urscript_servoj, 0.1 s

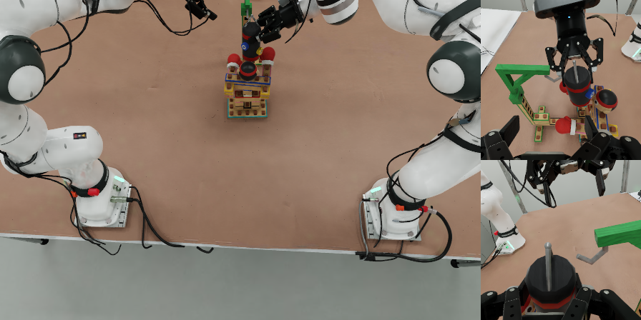R joints 30 11 6 -114 75 126 -100, 443 2 323, -17 86 -49, 97 7 -21, 61. L joints 13 -5 -42 -118 -54 128 87, 487 115 387, 4 -71 -71, -100 -6 1, 89. Camera -307 -3 1138, 36 2 -93, 5 -100 -1
servoj([0.5209, 0.1945, 0.0993, -1.9897, 1.3157, 2.1934, -1.7433]) # right
rq_move(81) # right
servoj([0.2288, -0.0812, -0.7386, -2.0657, -0.9419, 2.2399, 1.5203]) # left
rq_move(0) # left

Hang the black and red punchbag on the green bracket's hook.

servoj([0.5309, 0.2338, 0.1067, -1.9646, 1.3414, 2.2309, -1.7539]) # right
rq_move(196) # right
servoj([0.2291, -0.0821, -0.7375, -2.0648, -0.9431, 2.2374, 1.5236]) # left
rq_move(1) # left
